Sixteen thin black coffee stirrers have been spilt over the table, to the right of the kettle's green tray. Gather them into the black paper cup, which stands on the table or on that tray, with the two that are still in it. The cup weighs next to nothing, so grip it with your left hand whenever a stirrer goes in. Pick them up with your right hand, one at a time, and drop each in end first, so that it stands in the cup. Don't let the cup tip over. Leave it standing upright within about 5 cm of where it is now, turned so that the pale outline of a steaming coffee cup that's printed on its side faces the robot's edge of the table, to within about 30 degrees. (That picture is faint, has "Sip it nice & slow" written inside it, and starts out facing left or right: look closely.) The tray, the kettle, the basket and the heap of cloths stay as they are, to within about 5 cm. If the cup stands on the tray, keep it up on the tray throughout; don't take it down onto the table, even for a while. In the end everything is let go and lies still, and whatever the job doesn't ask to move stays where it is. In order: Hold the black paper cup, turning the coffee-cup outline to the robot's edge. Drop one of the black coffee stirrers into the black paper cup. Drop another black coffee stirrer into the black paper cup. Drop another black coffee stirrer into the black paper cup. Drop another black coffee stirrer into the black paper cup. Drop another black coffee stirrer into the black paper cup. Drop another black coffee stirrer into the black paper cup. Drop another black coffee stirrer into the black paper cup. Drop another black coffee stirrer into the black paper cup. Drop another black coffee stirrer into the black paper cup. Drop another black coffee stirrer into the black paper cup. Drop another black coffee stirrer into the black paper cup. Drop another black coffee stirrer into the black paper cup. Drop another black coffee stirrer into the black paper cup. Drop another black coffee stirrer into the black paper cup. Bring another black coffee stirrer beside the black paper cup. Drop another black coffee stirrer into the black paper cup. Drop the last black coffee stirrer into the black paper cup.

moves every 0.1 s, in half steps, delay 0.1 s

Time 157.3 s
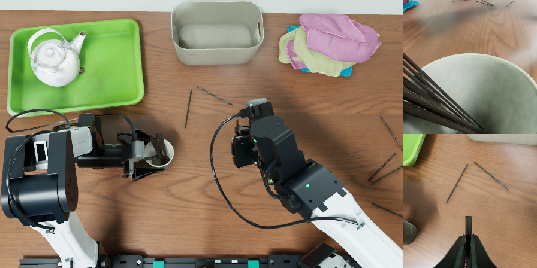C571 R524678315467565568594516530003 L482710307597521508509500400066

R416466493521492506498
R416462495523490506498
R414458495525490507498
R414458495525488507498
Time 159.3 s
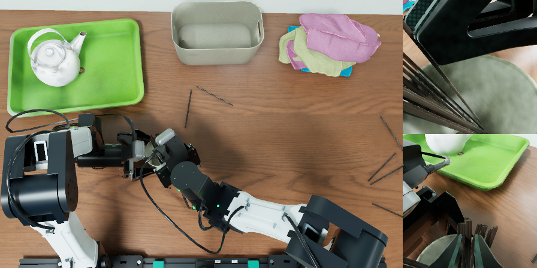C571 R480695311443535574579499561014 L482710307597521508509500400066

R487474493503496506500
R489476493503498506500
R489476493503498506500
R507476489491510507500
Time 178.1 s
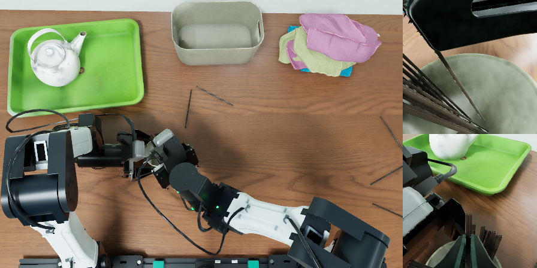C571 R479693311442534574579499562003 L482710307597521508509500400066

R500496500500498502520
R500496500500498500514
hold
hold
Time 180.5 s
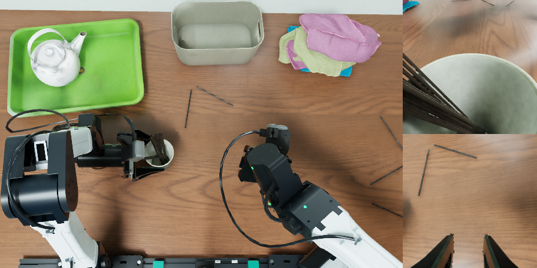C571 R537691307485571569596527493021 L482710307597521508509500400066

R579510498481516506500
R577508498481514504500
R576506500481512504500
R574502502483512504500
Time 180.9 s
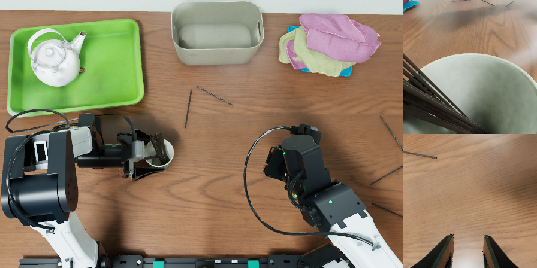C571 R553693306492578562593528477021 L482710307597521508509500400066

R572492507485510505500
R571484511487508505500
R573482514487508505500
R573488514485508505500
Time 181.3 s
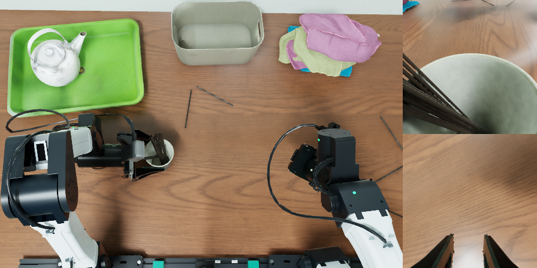C571 R567694305497584555589527463021 L482710307597521508509500400066

R575490514485508505500
R577490514487508505500
R579492514487510505500
R581492514485510505500
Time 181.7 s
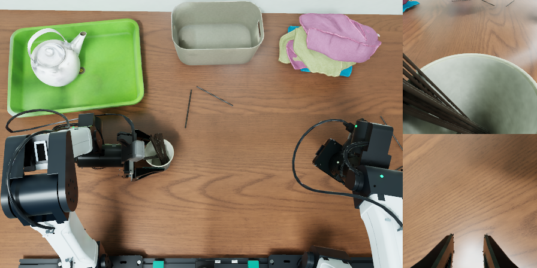C571 R581694305500589546583526451021 L482710307597521508509500400066

R583494515485510505500
R583494515486510503500
R585496513484512502500
R587496511483514504500
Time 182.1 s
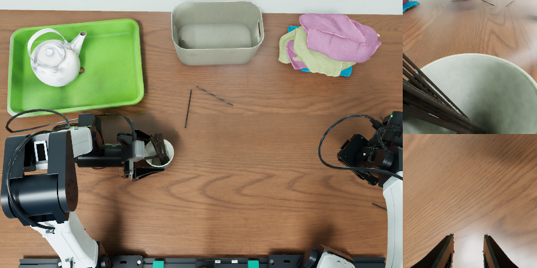C571 R595694306502593537577522440021 L482710307597521508509500400066

R591498512483516504500
R591500512481518504500
R593500512479518504500
R596502508480520502500
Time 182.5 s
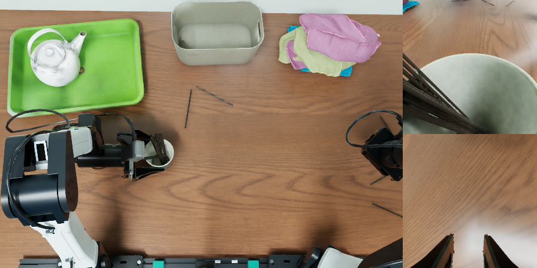C571 R608694306501596527569519430021 L482710307597521508509500400066

R600504506478522500500
R600508502474526499500
R604512503470530501500
R605514499468536503500
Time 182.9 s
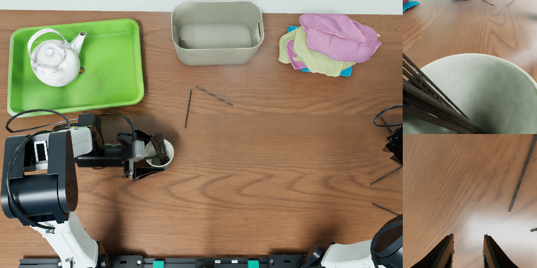C571 R622695307501599515560512421021 L482710307597521508509500400066

R603520497476528500500
R593524496486520497500
R573522494490512497500
R549530491492506499500
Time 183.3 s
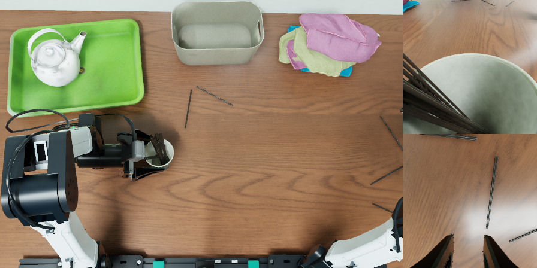C571 R636697307501600505548504413021 L482710307597521508509500400066

R533538491494502499500
R523542488494500499500
R517544488492500501500
R508546483490500503500
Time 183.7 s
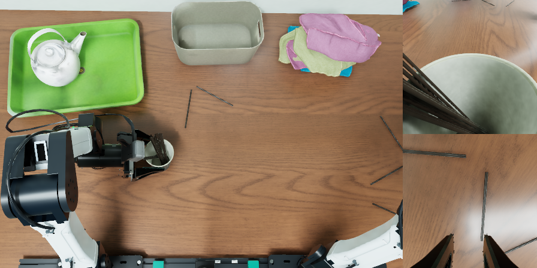C571 R641699307502600506547504412021 L482710307597521508509500400066

R510546485490500503500
R508546483492500503500
R510546483492500503500
R508546483489500505500
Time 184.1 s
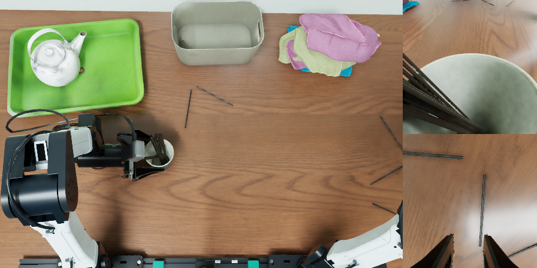C571 R641702307503600505547504412021 L482710307597521508509500400066

R508538485491498505500
R507534487492498503500
R505530486492500503500
R505528488492500503500
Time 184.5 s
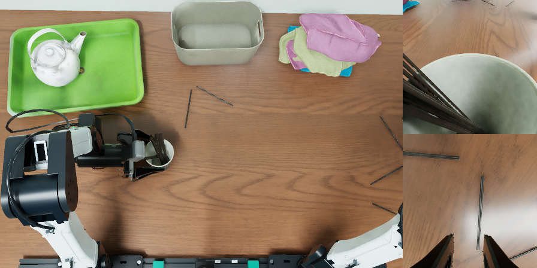C571 R641704306502600505547503412021 L482710307597521508509500400066

R505526488492500503500
R505528488492500503500
R505524490494500503500
R505514492
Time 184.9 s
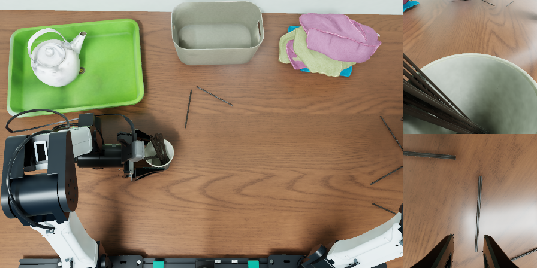C571 R642706306501600503547502412021 L482710307597521508509500400066

R502506496
hold
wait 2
R506530499
R512558499
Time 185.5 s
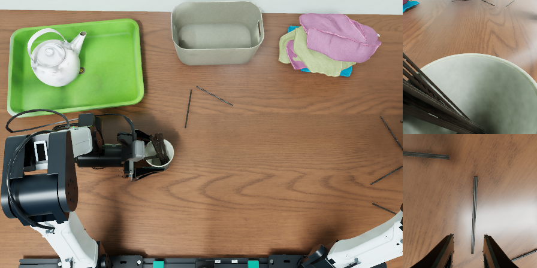C571 R642708305501600502547501412021 L482710307597521508509500400066

R507554495
R499552492
R500548498
R498546498
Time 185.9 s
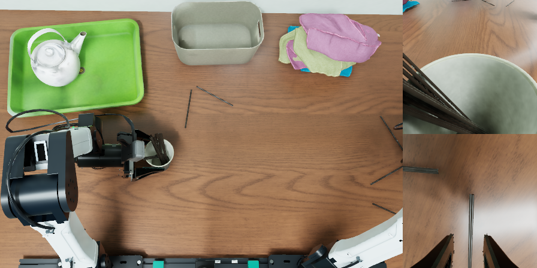C571 R644717305501600502547501412021 L482710307597521508509500400066

R494544495
R494532495498500502500
R496524498
R496520496496502502500
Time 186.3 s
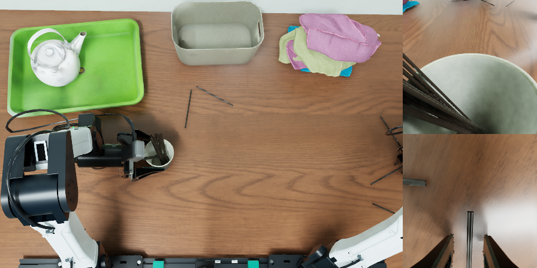C571 R644724305501600502547501412021 L482710307597521508509500400066

R494518495496502504500
R494516497
R494518495496500504500
R494518495496502504500
R494518495496502504500
R494518495496500504478
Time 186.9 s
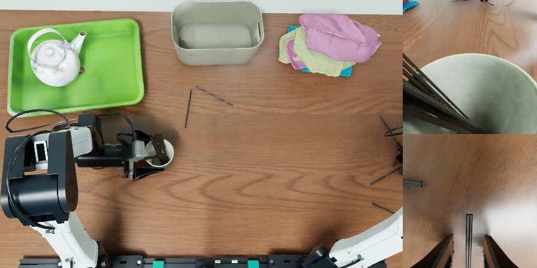C571 R644725304501600502547501412021 L482710307597521508509500400066

R494518495496500504478
R492518495495502506494
R492514495493502505500
R492514495496502504500
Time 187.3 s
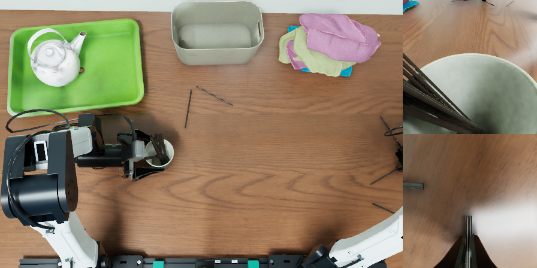C571 R644725305501600502547501412003 L482710307597521508509500400066

R494514497
R496488498
R496460500498502500498
R502422504510490497498
R512384517525478491498
R518388522528480487498
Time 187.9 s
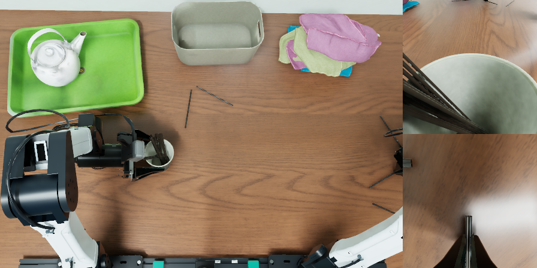C571 R641723302497600498549500413003 L482710307597521508509500400066

R521410528526486487498
R511446525517492492498
R506464519510496497498
R506466519510498497498
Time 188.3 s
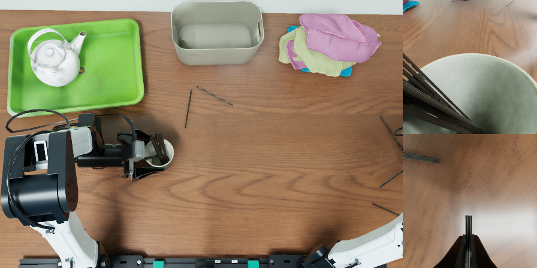C571 R643714303501600505554504416003 L482710307597521508509500400066

R506466519511498495498
R506470517511500495498
R503474510506500497498
R503482508
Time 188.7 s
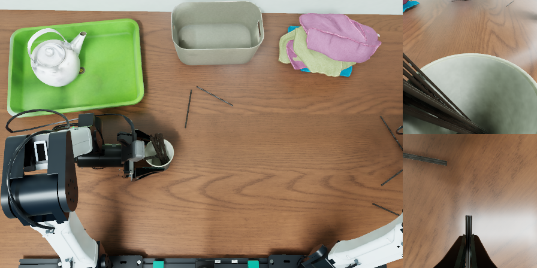C571 R644712304502600508555506417003 L482710307597521508509500400066

R502490504
hold
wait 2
R462478502512488497498
R423454504523476494498
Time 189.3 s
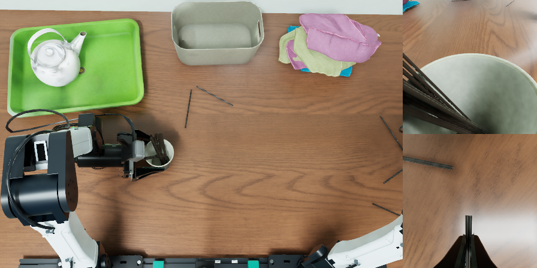C571 R644710305503599510555507417003 L482710307597521508509500400066

R401448502524470497498
R398460510522468498498
R405484508518470502498
R403496504514472503498
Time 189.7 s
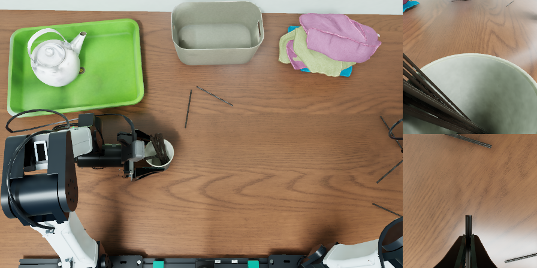C571 R631698305507597525566515426003 L482710307597521508509500400066

R403494504514474503498
R405490504516474502498
R405492504514476501498
R405496504514476501498
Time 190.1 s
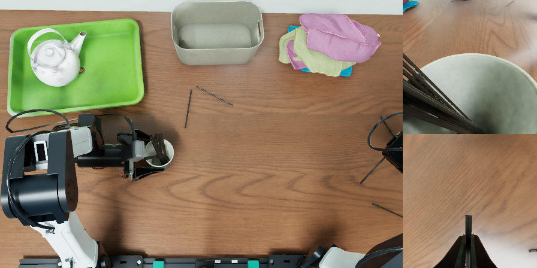C571 R617692306505593536575520437003 L482710307597521508509500400066

R405498502512478503498
R405500500512480503498
R405502500510482503498
R407502500510484505498
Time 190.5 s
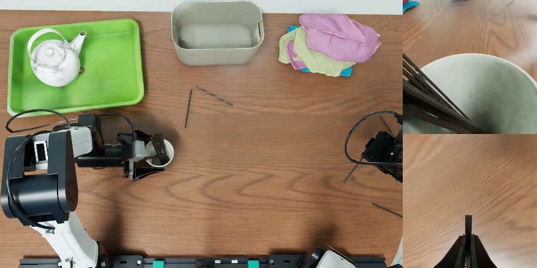C571 R603687307502589546584523451003 L482710307597521508509500400066

R409504501510486505498
R409506501508486505498
R412508499508488505498
R416510497506488503498
